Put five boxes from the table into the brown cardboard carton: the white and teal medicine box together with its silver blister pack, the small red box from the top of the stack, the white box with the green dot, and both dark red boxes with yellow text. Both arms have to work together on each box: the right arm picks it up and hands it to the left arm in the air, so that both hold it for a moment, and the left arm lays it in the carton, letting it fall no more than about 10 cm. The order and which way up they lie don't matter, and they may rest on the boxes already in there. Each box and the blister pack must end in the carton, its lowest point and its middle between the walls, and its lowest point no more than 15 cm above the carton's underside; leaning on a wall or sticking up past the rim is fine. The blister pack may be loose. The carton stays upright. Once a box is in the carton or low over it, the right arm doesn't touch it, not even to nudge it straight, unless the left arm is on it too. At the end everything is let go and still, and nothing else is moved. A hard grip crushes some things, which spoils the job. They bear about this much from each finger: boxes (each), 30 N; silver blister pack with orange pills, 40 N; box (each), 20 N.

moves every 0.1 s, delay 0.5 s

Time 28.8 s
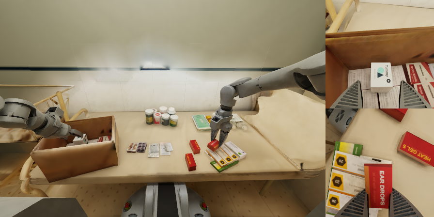C527 R585626388496600500443498582040e609517310 L377606382492579561599500514074e380536251 E500527

R439470499503511520500 L564492495503526505500
R440471499502510520500 L570497498504526504500
R440471498502510520500 L571496501505526503500
R441472498502510520500e514511486 L570497501505526503500
R440471498502511520500e513514487 L570496501506526503500
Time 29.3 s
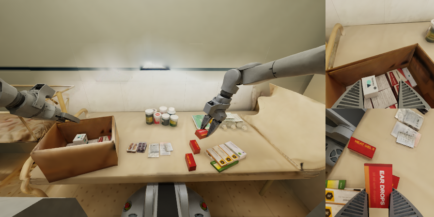C527 R560610387469595507458480589040e615510304 L391583378507575566599504486069e380530246 E500527

R447480495501510518500 L570497501506526504500
R452483494501508516500 L570495501506526504500
R465487496501506512500 L569494502506526504500
R476492497500504508500 L568493502506526504500e505482530
R489497499499502504500 L566490504506525504500e504490538
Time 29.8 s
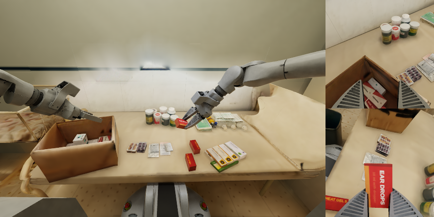C527 R526593387438576521487464593040e621512298 L429580379535569564580514441068e380525247 E500527

R496499499 L572472510510527504500e501515549
L584464513513532504500e505535563
L600462512514538504500e513544578
L610461511514540504500e521538586
L610460510514539504500e529525588
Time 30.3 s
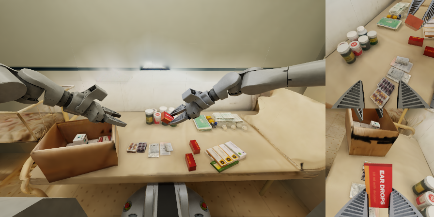C527 R513588386429566527500462593040e623515296 L457585376553569550554519418068e382521256 E500527

L588463508513531503500e528509571
L557466508510520501500e521497545
L522480507505507500500
L505491505
L500498502
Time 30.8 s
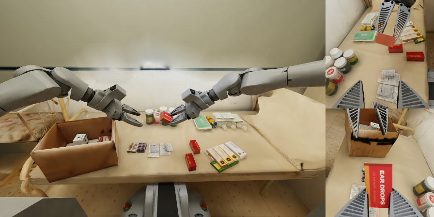C527 R513588386429566527500463593040e623515296 L490580378568567530511531406068e385531276 E500527

L499499502
L499499502
L499500502
hold
hold
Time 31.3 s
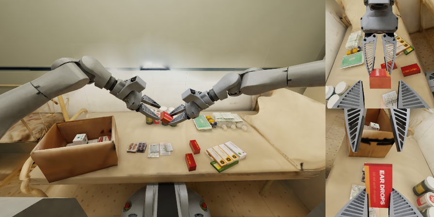C527 R513588386429565526500463593040e623515296 L500574380571565526499537407067e391533289 E500527

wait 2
L504505502
L509510503
L516515505499500500495
L520518506499500500495
L518514505499500500493e508502511
L514510504500500500493e506500508
